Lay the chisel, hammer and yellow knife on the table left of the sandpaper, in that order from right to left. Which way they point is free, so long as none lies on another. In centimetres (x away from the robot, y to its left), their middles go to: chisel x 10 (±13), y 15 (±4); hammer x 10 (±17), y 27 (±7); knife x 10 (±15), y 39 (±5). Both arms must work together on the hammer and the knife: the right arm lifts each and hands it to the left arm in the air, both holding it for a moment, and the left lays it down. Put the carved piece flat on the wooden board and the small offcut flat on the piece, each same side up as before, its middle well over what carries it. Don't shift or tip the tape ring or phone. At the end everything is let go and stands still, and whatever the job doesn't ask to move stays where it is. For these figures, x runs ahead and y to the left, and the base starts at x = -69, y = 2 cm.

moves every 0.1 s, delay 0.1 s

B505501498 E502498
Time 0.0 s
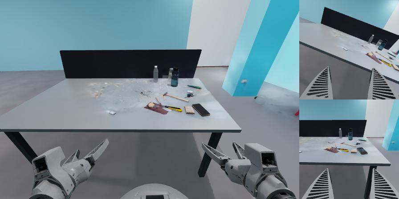C532 R568606338498537593600500503119e550563176 L438606336498536593594468515119e458563173 E500530

B509503498
B514504498
B518506498
B520506498
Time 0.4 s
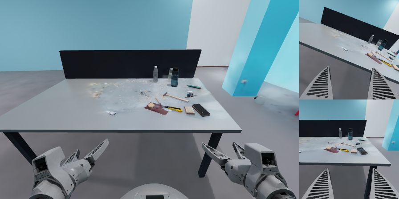C530 R568607340498537593600500502119e549564179 L437607338498536593594468514119e457564176 E500530

B521507498
B522507498
B522507498
B522507498
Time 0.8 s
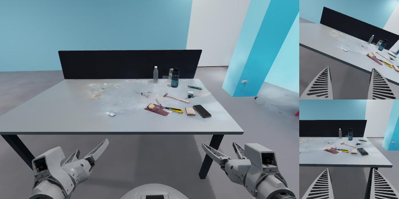C530 R572606339499537593600500501119e552563178 L441606338499536593594468514119e460563175 E500530

B522507499
B522507499
B521507498
B521507498
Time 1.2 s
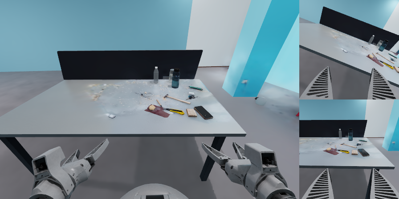C531 R569607337498537593600500502119e550563176 L438607336498536593594468514119e457564173 E500530

B521507498
B521507498
B522507498
B522508498
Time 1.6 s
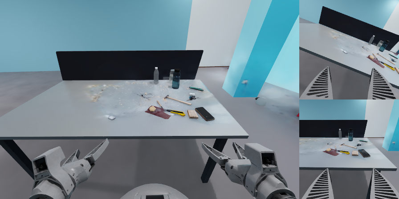C531 R576604337498537593600500502119e558560175 L445603335498536593594468515119e465561172 E500530

B522508498
B522508498
B522507498
B522507498
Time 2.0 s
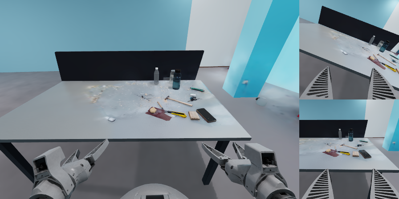C530 R570605339498537593600500502119e552561177 L439604337498536593594468514119e459561174 E500530

B521507498
B521507498
B521507498
B522507498
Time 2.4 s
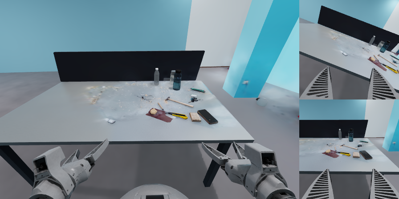C530 R568604339498537593600500502119e549561177 L438604337498536593594468514119e457561175 E500530

B522507498
B522507498
B522507498
B522507498
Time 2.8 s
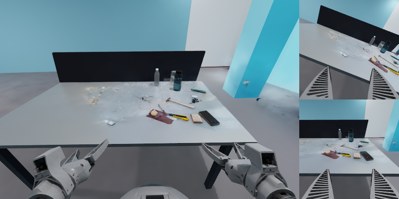C531 R565607337500537593600500501119e544564175 L434607337499536593594468513119e451564174 E500530

B521507499
B521508499
B521508498
B521508498
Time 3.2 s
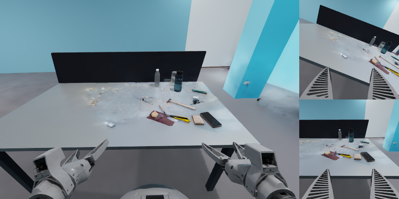C531 R572607337499537593600500502119e552563175 L441606336499536593594468514119e460563173 E500530

B522507498
B522507498
B522507498
B522507498
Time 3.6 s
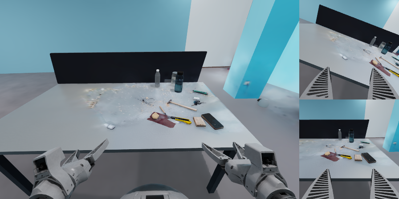C530 R570605335500537593600500501119e549561173 L439604335499536593594468513119e456561172 E500530

B522507498
B522507498
B521507498
B521507498
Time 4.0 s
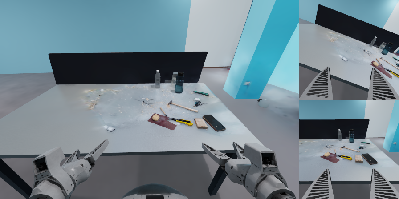C531 R573607335499537593600500501119e553564173 L442607335499536593594468513119e460564172 E500530

B521507498
B521507498
B522508498
B522508498
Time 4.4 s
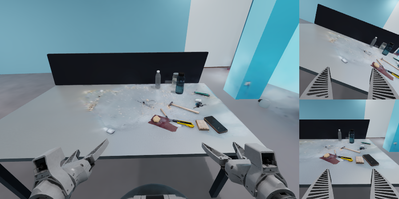C530 R571609336498537593600500503119e553565175 L440609334497536593594468515119e461566171 E500530

B522508498
B522507499
B522507499
B521507498
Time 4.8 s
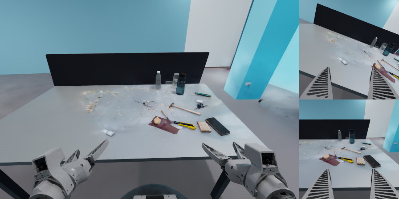C532 R572608332500537593600500500119e550564171 L442608333500536593594468512119e457565170 E500530

B521507498
B521507498
B521507498
B522507498
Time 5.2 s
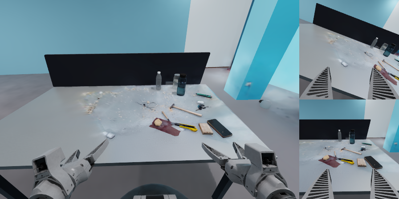C531 R569604339499537593600500501119e549560177 L438603338499536593594468514119e457561175 E500530

B522507498
B522508498
B522508498
B522508498
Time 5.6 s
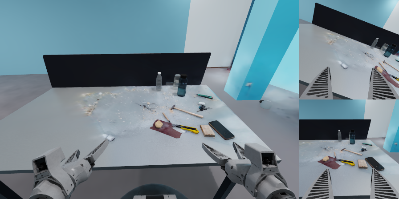C531 R570607338499537593600500501119e550564177 L439607338499536593594468514119e458564175 E500530

B521507498
B521507498
B521507498
B521507498
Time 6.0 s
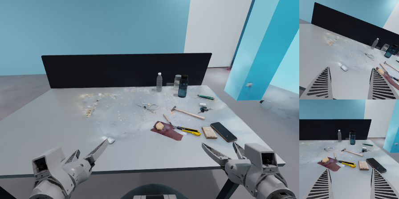C531 R572607338499537593600500501119e552564176 L441607337499536593594468513119e459564174 E500530

B522507498
B522507498
B522507498
B522508499
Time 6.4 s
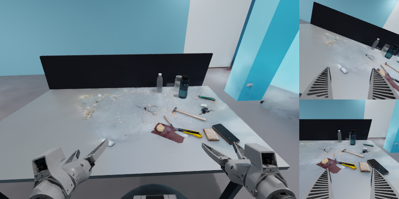C530 R568604340498537593600500502119e550560178 L437604338498536593594468515119e457561175 E500530

B522508498
B521508498
B521507498
B521507498
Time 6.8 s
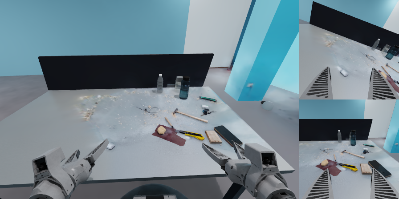C531 R572606339497537593600500503119e555562178 L442605337497536593593468515119e463562174 E500530

B521507498
B522507498
B522507498
B522507498
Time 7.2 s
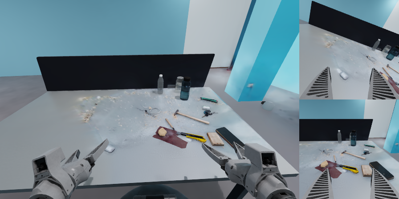C530 R569607340499537593600500501119e549564178 L438607339499536593594468514119e457564176 E500530

B522507499
B522508499
B521508498
B521508498
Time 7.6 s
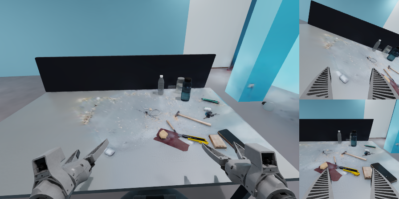C531 R573605333499537593600500502119e554561171 L442604332498536593594468514119e461561169 E500530

B521507498
B521507498
B522507498
B522507498
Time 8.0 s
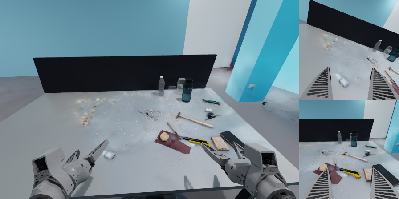C530 R573606338498537593600500502119e555562176 L442605336498536593594468515119e462562173 E500530

B522507498
B522507498
B522508498
B521508498
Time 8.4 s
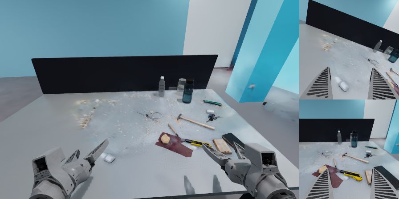C531 R570605337499537593600500502119e551562176 L440605336498536593594468514119e458562173 E500530

B521508498
B521507498
B521507498
B522507498
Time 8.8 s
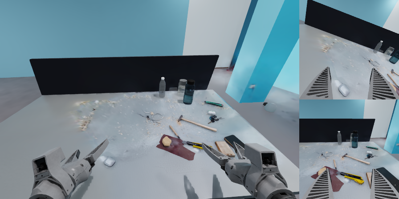C530 R569603336499537593600500501119e549560175 L438603336499536593594468514119e456560173 E500530

B522507498
B522507498
B522508498
B522508498
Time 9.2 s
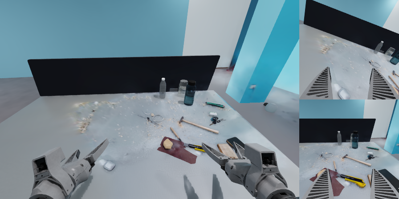C531 R569607337499537593600500502119e550563175 L438607336498536593594468514119e457564173 E500530

B521508498
B521507498
B521507498
B517506499
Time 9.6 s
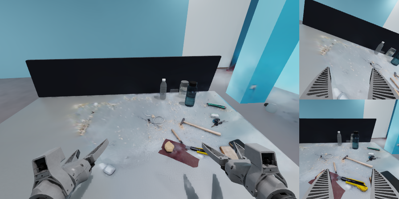C531 R569605336499537593600500501119e550562174 L439605335499536593594468514119e457562172 E500530

B512504500
B508503500
B505502500
hold
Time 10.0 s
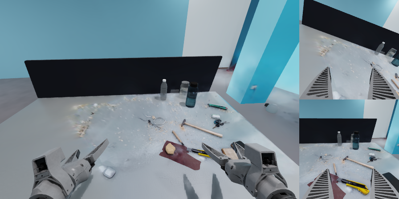C530 R572606337497537593600500503119e555562175 L441605334497536593593468515119e462562171 E500530

hold
hold
hold
R494509511496498499460
R487518521493495499460
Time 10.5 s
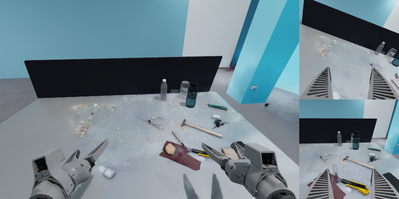C530 R572608337497540592600499504099e556566177 L442605334497536593594468515119e462562171 E500530

R489509521496496499460
R489508523496496499463
R487515526493495498472
R484514529493494498494
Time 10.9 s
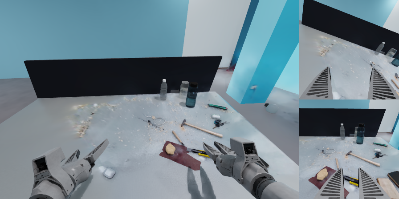C530 R566616345492549587599498510035e561582190 L442605334497536593593468515119e462562171 E500530

R484513530494494499500
R483515531494494499500
R483515530494494499500
R484515530493494499500
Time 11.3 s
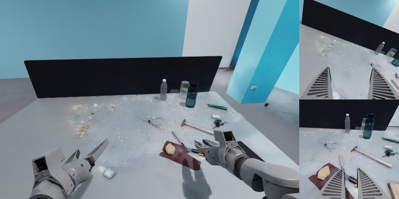C530 R560624355486558580598498518036e568598212 L442605334497536593593468515119e462562171 E500530

R484515530493494498500
R485514530493494498500
R487516529492494498500e570499567
R495516530491496496500e570493572
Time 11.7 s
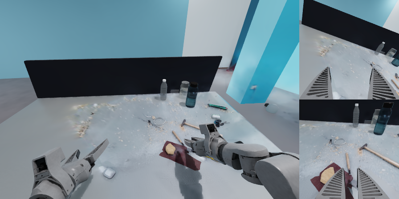C530 R551631365479565573596500527036e577603233 L442605334497536593593468515119e462562171 E500530

R495517530490495495500e558489574
R500513527492496496500e545488562
R504509527494497496500e530488552
R505505525497498496500
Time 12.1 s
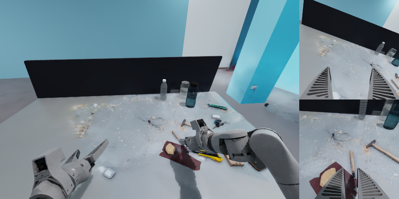C530 R548638372478573564595500533036e590601251 L442605334497536593593468515119e462562171 E500530

R496504517497498498500
R496504512497498499500
R498503511e516490516
R497503508499498499500e519489513
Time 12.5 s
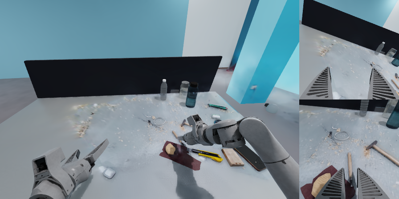C530 R545640376476576561594501535036e593599261 L442605334497536593593468515119e462562171 E500530

R502501508
R500500507499499499500
R498501506e513490511
R498501506e518488511
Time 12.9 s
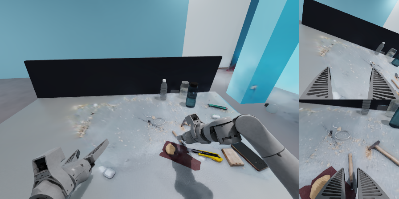C530 R544642378476577558593501537036e597596264 L442605334497536593593468515119e462562171 E500530

R503500508500500499500
R501499505
R500498503e509493506
Re509493504
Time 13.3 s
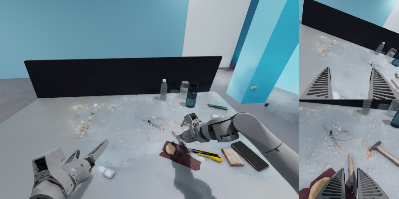C530 R544642379476578558593501537036e601594267 L442605334497536593593468515119e462562171 E500530

R503498503
hold
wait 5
R501505503
R502509506499499500500
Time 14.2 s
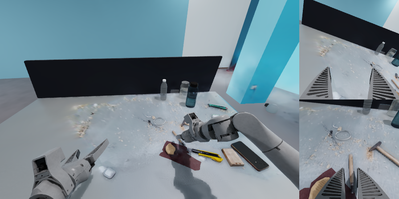C530 R544643380476578558593501537036e603592268 L442605334497536593593468515119e462562171 E500530

R502509507e514489506
R502504506e516488504
R505500508
R501502506
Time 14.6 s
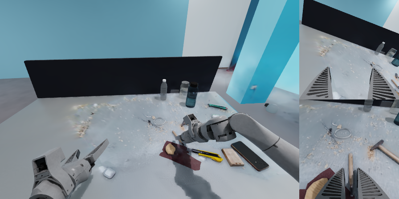C530 R545646382476578557593501538036e606589269 L442605334497536593593468515119e462562171 E500530

R499504505
R498503504e506495502
R498503504e507494503
R502501506
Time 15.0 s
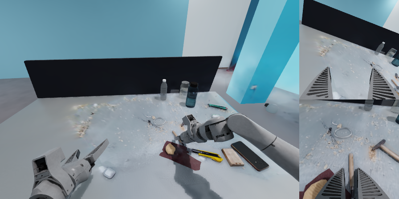C530 R544648383476578557592501538036e607589270 L442605334497536593593468515119e462562171 E500530

R501502505
R500501503
hold
hold
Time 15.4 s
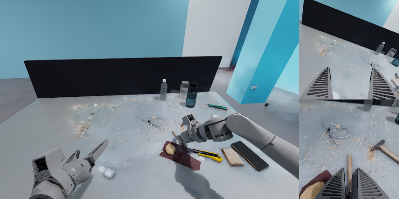C530 R544648384476578557593501538036e608588271 L442605334497536593593468515119e462562171 E500530

hold
R499500501501499500464
R500500501501499500464
R500500499500500500484
R500501499500500500489
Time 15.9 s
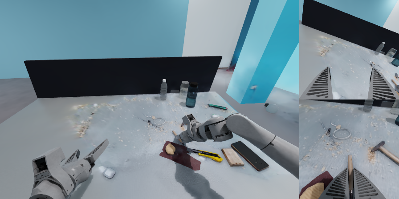C530 R544648385476578558592500538012e608588271 L442605334497536593593468515119e462562171 E500530

R499501499500500500489
R500501499500500500489
R498484499
R497467499500499500490
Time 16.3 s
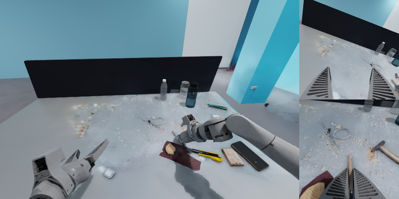C530 R543647384475578557592501538012e607588272 L442605334497536593593468515119e462562171 E500530

R484467501501495500490
R473476500501493499490
R466482498500492500490e499490522
R478487501501495500490e507487515
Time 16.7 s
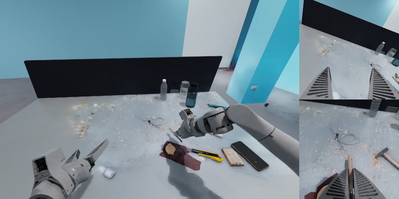C530 R533638381470579554588502547012e606586277 L442605334497536593593468515119e462562171 E500530

R483489506503496499490
R472495500501493500490
R463496497500491500490
R476497500501494500490e499493513
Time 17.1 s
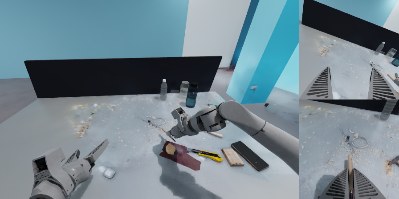C530 R523636380466578552584501554012e605584282 L442605334497536593593468515119e462562171 E500530

R475496500501494500490e500492513
R472494502502493500490
R464495500501491501490
R476497499500494500490
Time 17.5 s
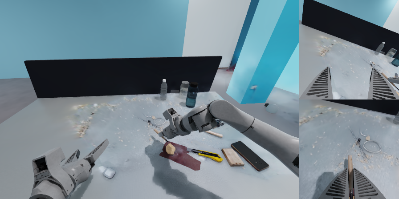C530 R511636378460578548578501563012e602583287 L442605334497536593593468515119e462562171 E500530

R476497500501494500490
R468499498501492500490e493492517
R462498496500491500490e491490520
R477491505502495500490
